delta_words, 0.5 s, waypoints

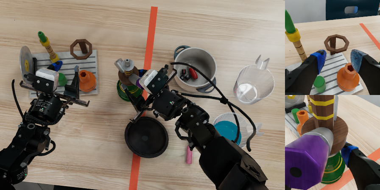R -33 814 308, -74 27 61, 63 0 77, 40. L -179 776 329, 29 21 93, 95 0 -30, 37. Camera 897, 0 95 31, 100 0 0

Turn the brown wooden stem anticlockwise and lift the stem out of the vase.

R close 14 L right 81 up 31 near 26 tipnear 2 cw 34 tipleft 1 open 1
